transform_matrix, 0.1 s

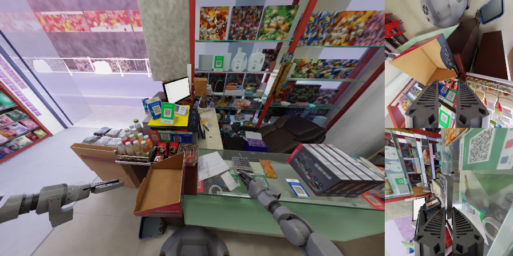R 469 -303 76, 90 21 -37, -39 4 -92, 19. L 343 400 192, 56 -60 -57, 41 80 -43, 58. Base. Camera 62 23 743, 81 0 -58, 0 -100 1
right matrix: 0.177 -0.391 0.903 0.469 -0.977 0.043 0.210 -0.303 -0.121 -0.919 -0.374 0.076; gripper: 0.019
left matrix: -0.719 0.410 0.561 0.343 -0.008 0.803 -0.596 0.400 -0.695 -0.433 -0.574 0.192; gripper: 0.058
base: 0.000 0.000 0.000

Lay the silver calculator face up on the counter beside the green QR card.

right matrix: 0.180 -0.397 0.900 0.461 -0.977 0.036 0.211 -0.309 -0.116 -0.917 -0.382 0.074; gripper: 0.000
left matrix: -0.720 0.409 0.561 0.343 -0.008 0.803 -0.596 0.400 -0.694 -0.433 -0.575 0.192; gripper: 0.060
